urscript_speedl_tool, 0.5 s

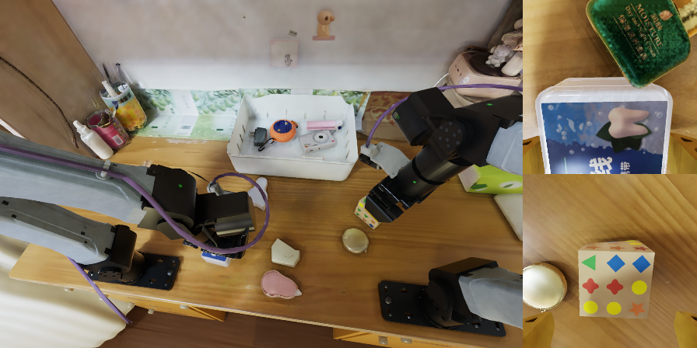R 225 454 251, -12 98 15, 81 1 59, 75. L -131 521 200, 5 98 20, 97 0 -25, 71. Camera 543, -6 81 59, 100 8 0

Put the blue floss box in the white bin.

speedl(in_tool([0.001, 0.002, 0.084, -0.02, -0.01, 0.07]), a=5) # right
rq_move(26) # right
speedl(in_tool([-0.001, 0.000, 0.001, 0.00, 0.00, 0.00]), a=5) # left
rq_move(206) # left
